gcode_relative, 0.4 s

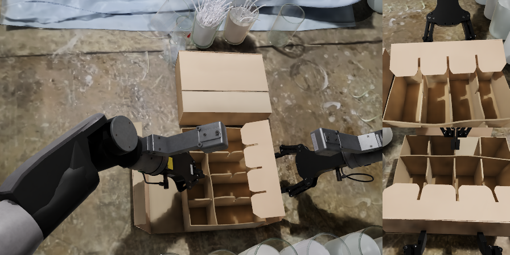R 393 -176 80, 3 69 -72, 100 -5 -1, 70. L 408 1 72, -2 -70 -72, -100 4 -1, 1. Camera 163 192 859, 40 -21 -89, -14 -97 17

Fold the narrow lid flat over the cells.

T1 G91 G1 X0.7 Y14.5 Z3.2 A-1.4 B0.2 C-0.3 S70.4
T2 G91 G1 X0.0 Y0.0 Z0.0 A0.0 B0.0 C0.0 S0.0
